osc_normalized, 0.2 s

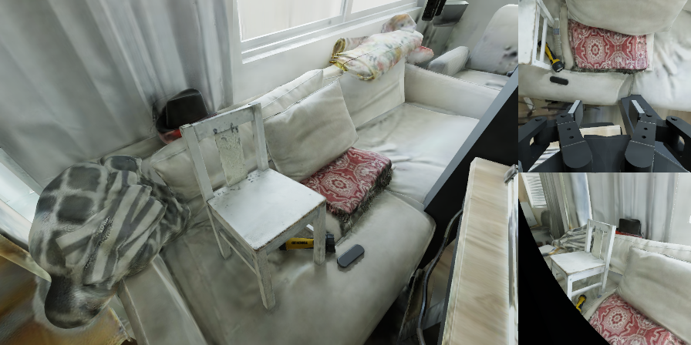R 299 152 718, 0 0 -100, -9 -100 0, 54. Camera 228 880 825, 48 -54 -69, -79 -61 -6

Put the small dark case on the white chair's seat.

[-0.032, 0.157, -0.290, -0.005, 0.004, 0.177, -0.27]
